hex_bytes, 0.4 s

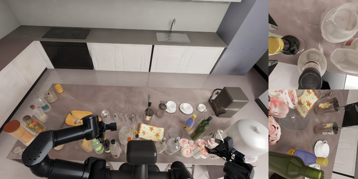R 586 983 355, -40 57 72, 88 3 47, 107. L -208 970 381, 8 100 2, 15 1 -99, 55. Camera 1241, 2 74 67, 100 -3 0

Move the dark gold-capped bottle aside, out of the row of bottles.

8008008008008008000008007FD8908008008007D1
